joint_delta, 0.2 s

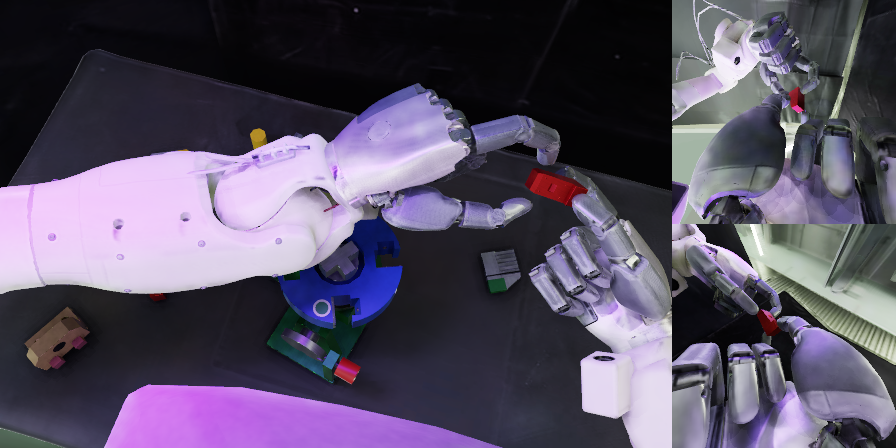R joints 86 -74 -16 116 20 7 25, 441 -140 363, 23 73 65, -70 -34 63, 20, tips -42 -79 197, -39 -106 197, -21 -75 99, -2 -79 92, 15 -87 82. L joints 88 -38 -7 101 -84 -39 5, 441 -103 372, 12 -94 -31, 71 -14 70, 32, tips -47 77 198, -45 117 198, -20 75 102, 0 77 96, 19 83 84. Camera 187 3 796, 38 9 -92, 24 -97 0

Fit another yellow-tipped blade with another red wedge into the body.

R500500500500500500500480l500500500 L503473503516508506513502i500500500m500500500r500500500
